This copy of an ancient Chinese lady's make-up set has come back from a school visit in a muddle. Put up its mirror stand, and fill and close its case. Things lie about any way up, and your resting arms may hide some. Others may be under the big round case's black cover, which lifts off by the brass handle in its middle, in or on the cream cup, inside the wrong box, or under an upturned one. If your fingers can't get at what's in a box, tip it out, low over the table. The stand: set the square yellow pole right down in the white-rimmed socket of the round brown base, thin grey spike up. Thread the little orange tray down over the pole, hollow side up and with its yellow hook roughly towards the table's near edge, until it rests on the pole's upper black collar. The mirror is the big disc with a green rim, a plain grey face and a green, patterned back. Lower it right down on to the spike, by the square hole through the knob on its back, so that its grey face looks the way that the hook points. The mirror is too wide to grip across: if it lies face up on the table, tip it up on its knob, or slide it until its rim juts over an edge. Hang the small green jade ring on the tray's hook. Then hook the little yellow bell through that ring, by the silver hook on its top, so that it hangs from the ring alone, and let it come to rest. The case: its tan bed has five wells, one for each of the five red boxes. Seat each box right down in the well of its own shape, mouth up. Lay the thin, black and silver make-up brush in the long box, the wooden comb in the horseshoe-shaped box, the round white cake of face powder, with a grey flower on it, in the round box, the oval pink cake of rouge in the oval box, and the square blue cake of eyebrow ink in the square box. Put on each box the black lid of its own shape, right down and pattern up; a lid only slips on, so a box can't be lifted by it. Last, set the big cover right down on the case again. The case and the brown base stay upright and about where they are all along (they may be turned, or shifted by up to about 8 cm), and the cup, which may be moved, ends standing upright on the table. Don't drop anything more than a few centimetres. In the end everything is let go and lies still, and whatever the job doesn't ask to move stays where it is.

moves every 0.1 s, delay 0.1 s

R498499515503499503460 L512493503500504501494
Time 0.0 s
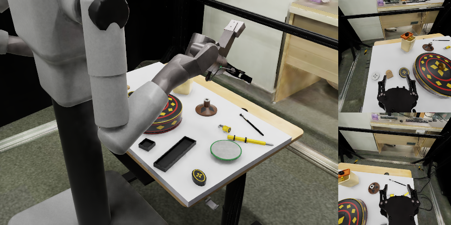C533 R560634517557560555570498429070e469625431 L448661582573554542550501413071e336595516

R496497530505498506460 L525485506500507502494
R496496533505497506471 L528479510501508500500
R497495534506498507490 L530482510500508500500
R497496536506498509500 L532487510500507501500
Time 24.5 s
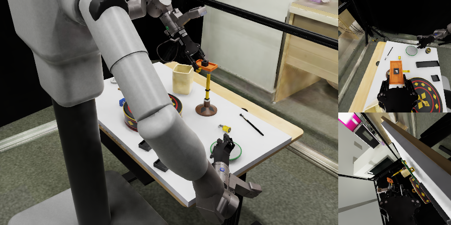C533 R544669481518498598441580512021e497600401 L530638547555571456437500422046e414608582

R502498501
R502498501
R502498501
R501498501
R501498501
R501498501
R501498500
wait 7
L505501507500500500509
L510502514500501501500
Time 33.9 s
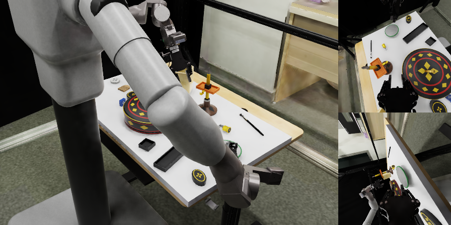C533 R547676474504538593479591464021e503585394 L515659553528582451405519476035e414598592

R501506492488494489500 L487496494508518498500
R500507493488493490500 L487497495508517498500e506481512
R501507494488494491500 L487498495508517498500e506478513
R500503497494497495500 L486499497510518498500
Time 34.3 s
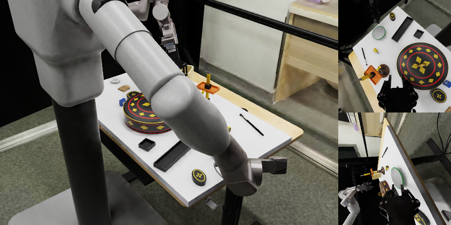C533 R548679471503553584496585447021e504579392 L509658549518587454402522503035e416593595

L487499496509518498500
R498501499 L487499494508517498500
L487499493508517498500e508479508
L487498492508518498500e510475509
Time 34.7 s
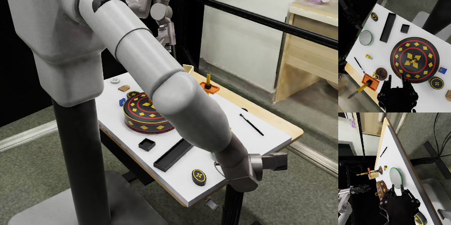C533 R548679471503554584497584446021e505578391 L503659547510591460407523530035e418588597

L486499497509518498500
L487500496509518497500
L487500493508518498500
L486500492508518498500e512477504
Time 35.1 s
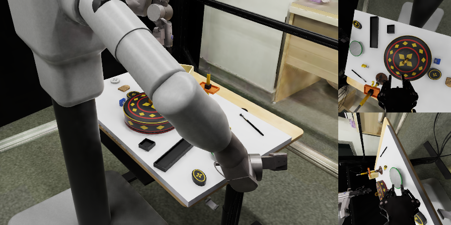C533 R548679471503554584497584446021e505578391 L497659545503596471419520555035e422581599

L487500493508518498500e513473504
L486500496509518498500
L487501494508518498500
L486501492508518498500e513480499
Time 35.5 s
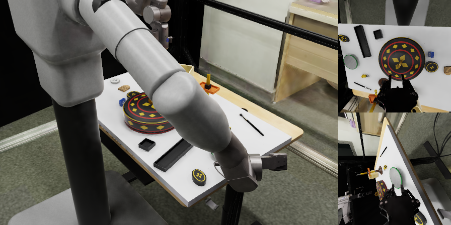C533 R548679471503554584497584446021e504578391 L492660543500598481436514575035e426574600

L489501493507516498500e514476499
L493500498506511499500
L494500499505510499500
L494500497505511499500
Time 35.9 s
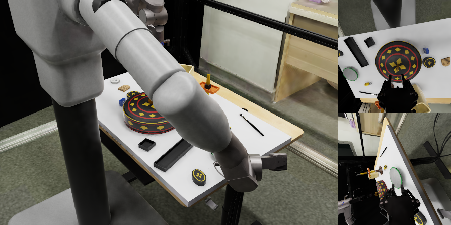C533 R548679471503554584497584446021e504578391 L488660541499599490451508587035e430568599

L494501496504511499500e512481496
L496500497503508499500e512478496
L496500501505509499500
L495500499506512499500
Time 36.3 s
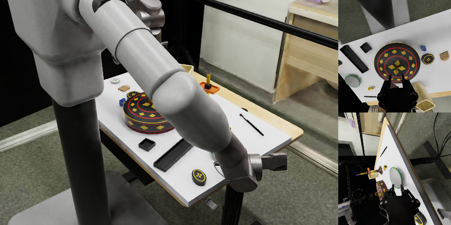C533 R548679471503554584497584446021e504578391 L486661540499600496462504593035e433563597

L494500497505512499500
L497500498503506499500e508488496
Le505489497
L501499501
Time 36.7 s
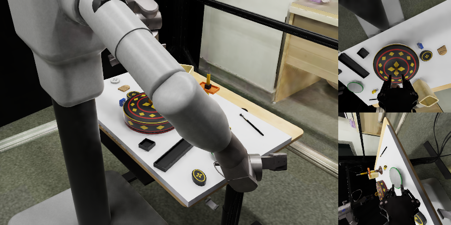C533 R548679471503554584497584446021e504578391 L484661539500600500472500596035e436561596

hold
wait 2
L502507500
L502514501
L500515501500501501500
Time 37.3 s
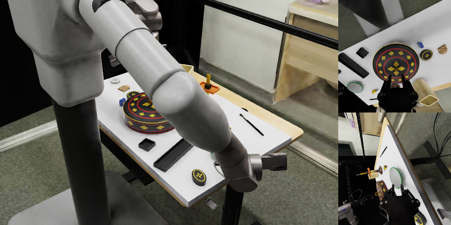C533 R548679471503554584497584446021e504578391 L485663539501600501472500596035e437561595

L500513500
L501511500e504500497
L500509501e504498497
L501507502
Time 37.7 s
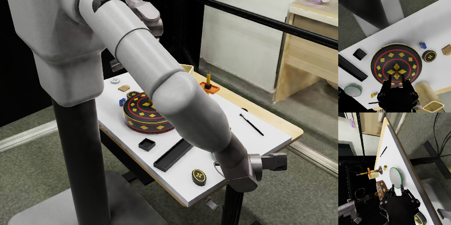C533 R547679471503554584497584446021e504578391 L485668539500600500473500596035e438562594

L502507502
L501507501500501500500
L500506500499501500477
L499505500500500500477
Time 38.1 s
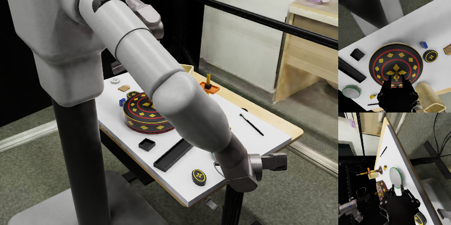C533 R547679471503554584497584446021e504578391 L486670539500600500474500597027e439563593

L499504501500500500474
L499502501500500500486
L500501500500500500494
L500501500500500500493
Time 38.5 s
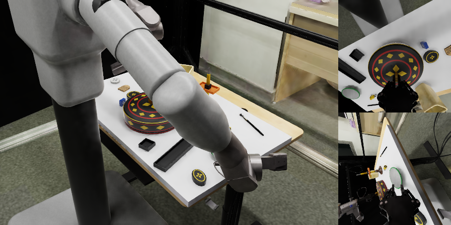C533 R547679471503554584497584446021e504578391 L486671540500600500474500596008e439563594

L500501500500500500493
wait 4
L500498500
L500494500
L500492500
L501490500
L501484500
L501477500
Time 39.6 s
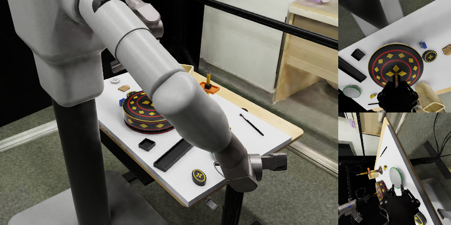C533 R547679471503554584497584446021e504578391 L485667540499600500473500596008e438561594

L502474501
L502474501
L496484514
L491493528e480485514
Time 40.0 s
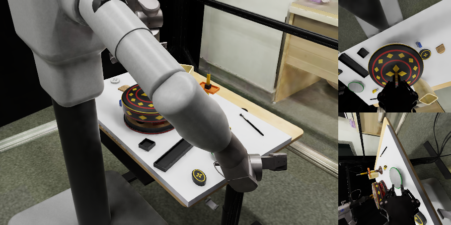C533 R547679471503554584497584446021e504578391 L484658541500600500474500597008e435556597

L489498531e480487514
L489497531
L487497532
L486497534
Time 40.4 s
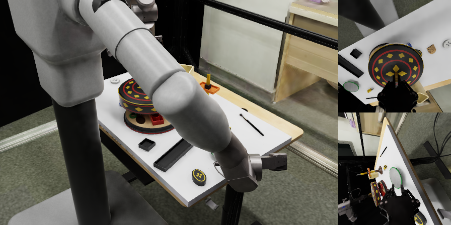C533 R547679471503554584497584446021e504578391 L479658554500600500474500597008e427552602

L486497533
L486497534
L486497533
L486498533e469503510
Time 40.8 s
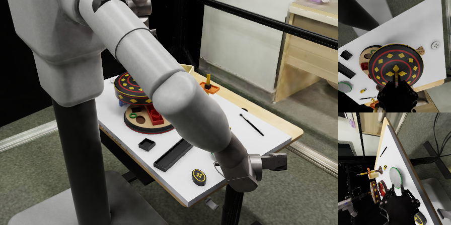C533 R547679471503554584497584446021e504578391 L474657567500600500474500597008e415551607

L486498534e468505509
L486498532
L488498533
L489498535
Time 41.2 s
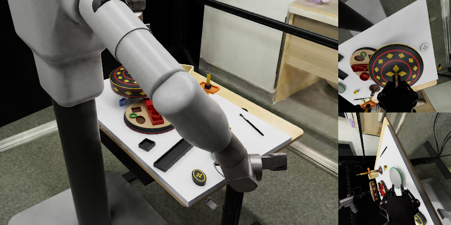C533 R547679471503554584497584446021e504578391 L468657580500600500475500597008e404551610

L490498536
L490498537
L491498537
L492497537
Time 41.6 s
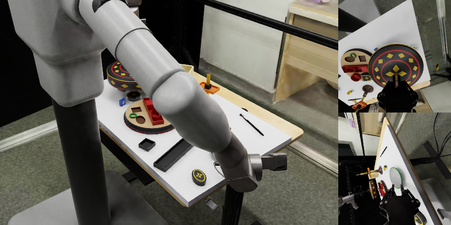C533 R547679471503554584497584446021e504578391 L463656595500600500475500597008e396551610

L494497537
L495499537
L496499536
L501502536
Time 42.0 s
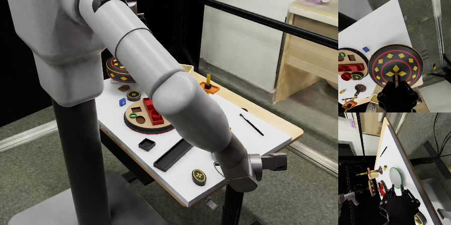C533 R547679471503554584497584446021e504578391 L461656609500600500475500597008e393552611

L506504536500498500493e514496500
L508505532e519493499
L516507529
L524511526
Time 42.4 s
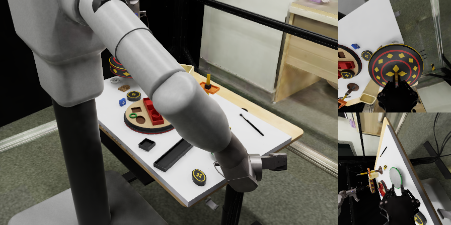C533 R547679471503554584497584446021e504578391 L465658622500600500473500596008e398552610

L520511517
L521513509
L527515505e539504491
L528520500e539506489
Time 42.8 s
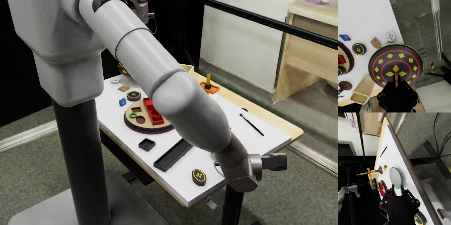C533 R547679471503554584497584446021e504578391 L475664625501600499473502596008e410555608

L520519502
L513518500
L511515498500499501493
L506513500
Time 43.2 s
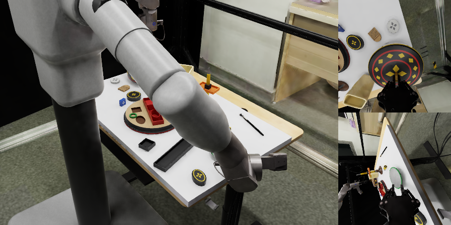C533 R547679471503554584497584446021e504578391 L482671625500600500473500596008e420559605

L502511500
L500506501
hold
L500501501500500500514
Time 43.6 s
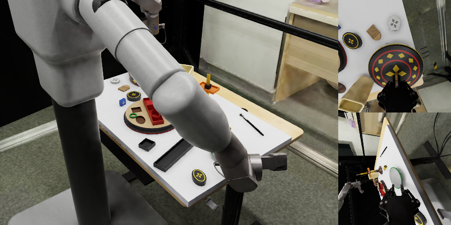C533 R547679471503554584497584446021e504578391 L483674625499600500472500596008e423561604

L500501501500500500511
L499501501500500500508
L499501500
hold
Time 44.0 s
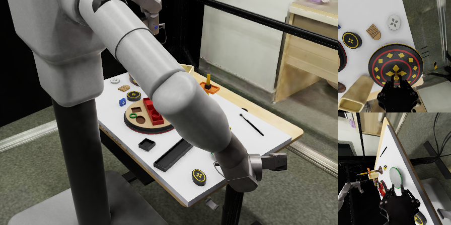C533 R547679471503554584497584446021e504578391 L483674625500600500472500596018e422560604

hold
L499492500
L499483500
L500486501
L501494501
hold
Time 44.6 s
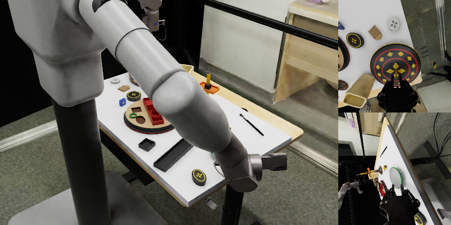C533 R547679471503554584497584446021e504579392 L483670625500600500473500596018e421558605

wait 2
R501509500
R501518501
R501513502
R501507507
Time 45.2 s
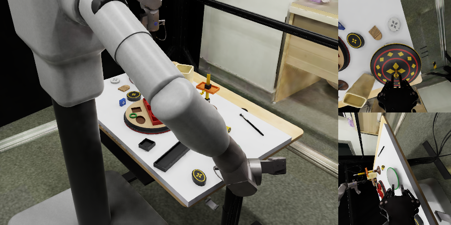C533 R547684471503554584497584446021e504582393 L483669625500600500472500596018e421558605

R502506509
R501504512
R502501512
R501499510
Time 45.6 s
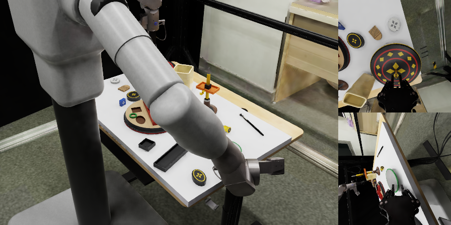C533 R548686474503555584497584445021e503586394 L483669625500600500472500596018e421558605

R501496510507500500500
R502494509514500499500
R502496507516500499492
R502496506516501500492
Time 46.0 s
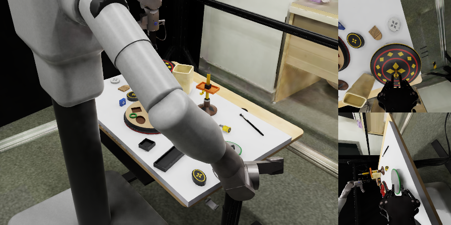C533 R547683478503540592499592460019e502590397 L483669625500600500472500596018e421558605

R503498504509501500482
R502502502502501500486
R502500501500500500495
hold
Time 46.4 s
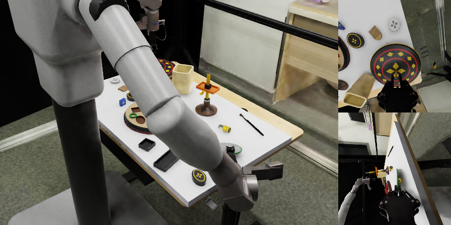C533 R548683479503532595499595468004e501595400 L483669625500600500472500596018e421558605

hold
hold
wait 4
R500487501 L491498498499492501540
R499473501 L483496495497484501540
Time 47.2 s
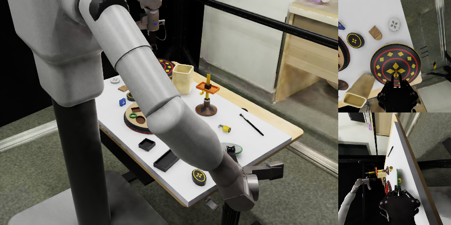C533 R548682479503533594498594467004e502593399 L481669625499600499467501595030e419558605

R498466508501493494497 L479496494496482501532
R495468515501487489497 L479496493496483502513
R498473521502486487497 L479497494496483502500e484491505
R499479521502486487497 L479497495497482502500e483490505
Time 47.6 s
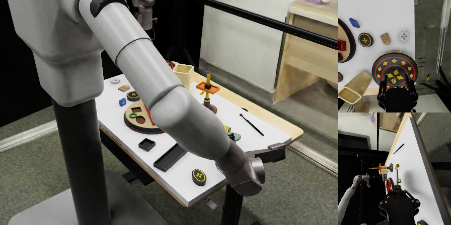C533 R546671483494534594515593467004e504587396 L473667621498600492443506582061e411557608

R499483522502486488497 L476498497498482503500
R499482522502486488497 L478499494497482502500
R499482523502487488497 L478500494496483502500
R498482522502486488497 L478500495496483502500
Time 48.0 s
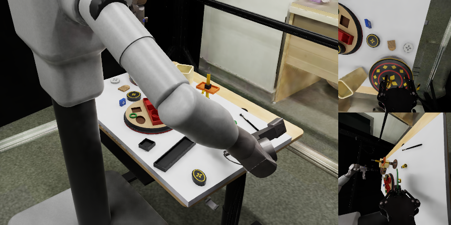C533 R545666491481536591537589472004e508587399 L464667618497599486423507564061e403554610

R497482522502486488497 L478501495497482502500e472504503
R499482523502486488497 L478501494497482502500e470506502
R498482523502486488497 L479505492495481502500
R498481523502486488497 L479508493496482502500
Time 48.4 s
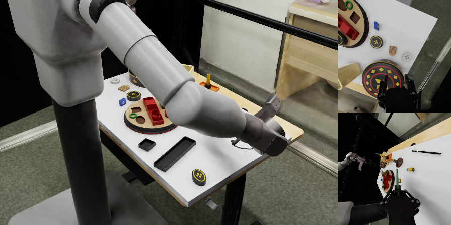C533 R544661498469541586557580482004e511587403 L456667616499598480409508540061e393555611

R497482522502486488497 L478511494496482502500
R497482523503486488497 L478512492496482503500
R497482523502485488497 L479513494496482503500
R497482523502485488497 L481513493496482502500e480510497
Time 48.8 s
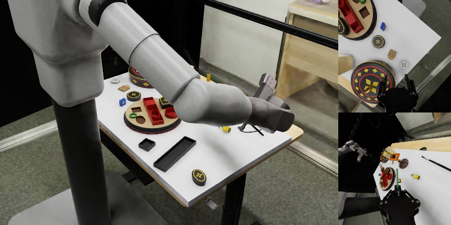C533 R543656506459547578572569496004e515587408 L449671614503597475401507514061e385557610

R497481523502486488497 L482514495496481503500e481510497
R497482522502486488497 L485513494495481503500
R496482522502485489497 L488512496496482502500
R496482522502485489497 L489511497497482502500
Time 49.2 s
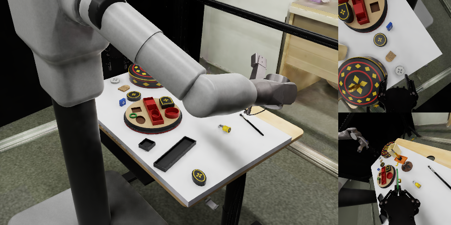C533 R541651513452554569582556513004e519586414 L443675612508595470401504486061e379559609

R497482522502486488497 L491509497496482503500
R497482522502486488497 L492508497496482503500
R496483522502485488497 L494506500498490502500
R496483522502485488497 L496503500
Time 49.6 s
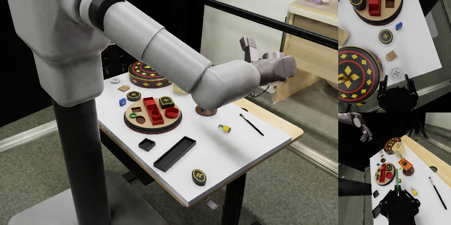C533 R541646521450563559586541530004e524585421 L440678611512594468406500465061e377560609

R496483521501485488497
R496483521501485488497e514485521
R496482522502485488497e514482521
R497483520501485488497
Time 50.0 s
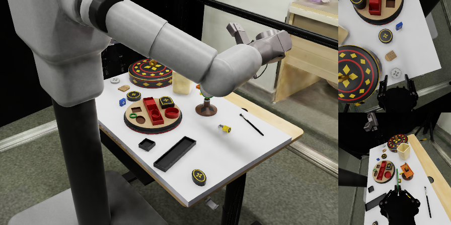C533 R540641529450571549584525548004e528581430 L440678611512594468406500465061e376560609

R496484520501485488497
R496484521501486488497
R497485519501487489497e509481521
R497487516501488491497e509479518
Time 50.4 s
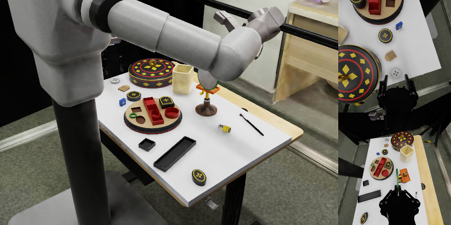C533 R538636536454579540575511565004e532576438 L440678611511594468406499465061e376560609

R499490511500491492497
R499493506500495496497
R498494505500495497497
R498495506500495497497e504484508
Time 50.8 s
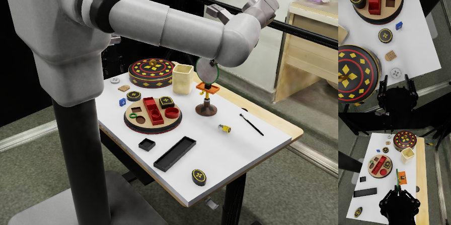C533 R539633539457583536570505571004e534571443 L440678611511594468406499465061e376560609

R497494507500495497497e504481508
R501495504500495495497
R500494506500495496497
R498495506500496497497
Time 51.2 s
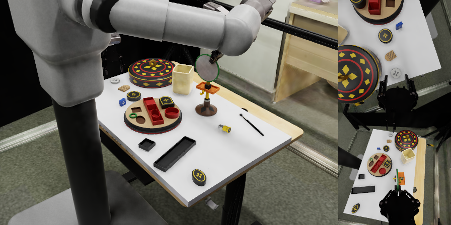C533 R538632542459585533565502576004e535566445 L440678611511594468406499465061e376560609

R498495505500497498497e502486505
R499497501e502487502
R501498499
hold
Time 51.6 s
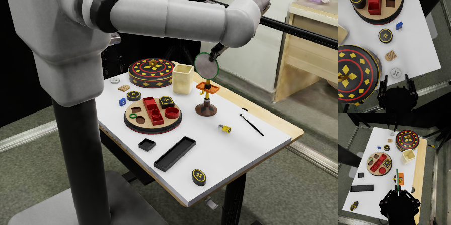C533 R538631543460586532563501577004e535563447 L440678611511594468406499465061e376560609

hold
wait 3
R501500505
R503500509
R504500511
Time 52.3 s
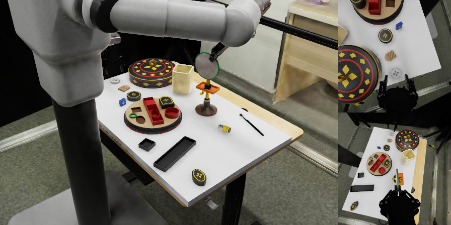C533 R538631545460586532563501578004e535563449 L440678611511594468406499465061e376560609

R504500511501499500497
R502503507e500490509
R501505503e501489505
R503507499
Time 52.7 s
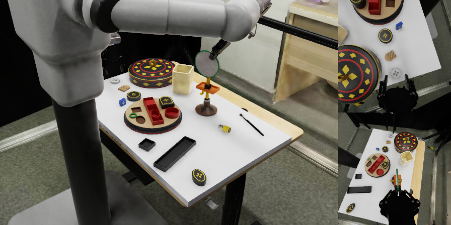C533 R539632547459586532562500578004e535562452 L440678611511594468406499465061e376560609

R501506500
R500509500
R500511500
R500511499e500495504
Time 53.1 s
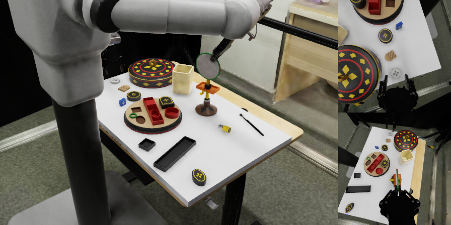C533 R540634547460586532562500578004e535561453 L440678611511594468406499465061e376560609

R499507500e500492504
R502506499
R501506501
R500508500
